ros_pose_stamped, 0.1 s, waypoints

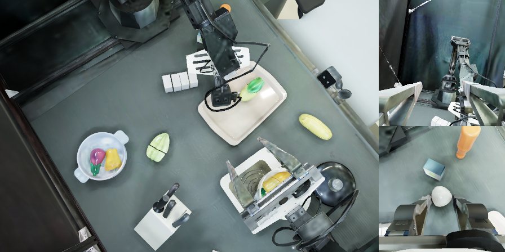R -95 -229 35, -25 -44 -86, -88 47 1, 36. L 49 38 270, 7 -97 25, -99 -3 15, 60. Camera 161 26 758, -12 -17 -98, -82 57 0
right_pose: {position: {x: -0.0948, y: -0.2294, z: 0.0347}, orientation: {x: 0.497, y: -0.828, z: 0.128, w: 0.227}}
right_gripper: {position: 0.0360}
left_pose: {position: {x: 0.0493, y: 0.0379, z: 0.2700}, orientation: {x: 0.480, y: -0.379, z: 0.536, w: 0.582}}
left_gripper: {position: 0.0598}

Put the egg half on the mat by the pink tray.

right_pose: {position: {x: -0.0952, y: -0.2300, z: 0.0343}, orientation: {x: 0.499, y: -0.827, z: 0.128, w: 0.227}}
right_gripper: {position: 0.0487}
left_pose: {position: {x: 0.0493, y: 0.0378, z: 0.2704}, orientation: {x: 0.479, y: -0.379, z: 0.537, w: 0.582}}
